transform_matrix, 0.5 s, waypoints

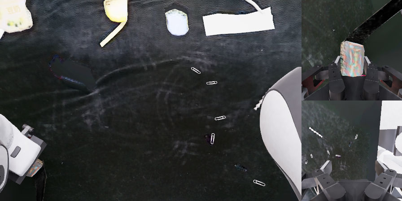R 325 -245 301, -4 1 -100, -100 0 4, 85. L 309 287 56, -1 0 -100, -90 43 1, 43. Camera 129 -17 870, 39 2 -92, 4 -100 0
right matrix: 0.004 -0.999 -0.035 0.325 -1.000 -0.004 0.011 -0.245 -0.011 0.035 -0.999 0.301; gripper: 0.085
left matrix: -0.432 -0.902 -0.009 0.309 -0.902 0.432 0.000 0.287 0.004 0.008 -1.000 0.056; gripper: 0.043

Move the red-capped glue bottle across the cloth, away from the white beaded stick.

left matrix: -0.428 -0.904 -0.001 0.298 -0.904 0.428 0.000 0.292 0.001 0.000 -1.000 0.022; gripper: 0.003
